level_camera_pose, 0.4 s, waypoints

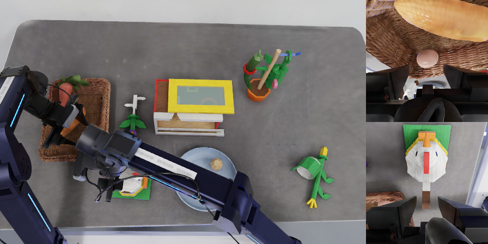R -165 755 197, -28 96 2, -5 0 -100, 38. L -276 789 325, 52 84 -18, 33 0 95, 62. Camera 865, 4 90 43, 100 -4 0
R459689299472596502495500400038 L431697331552584482533500595062

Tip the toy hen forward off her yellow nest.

R456692300472596502495501400039 L431697331552584482533500595063
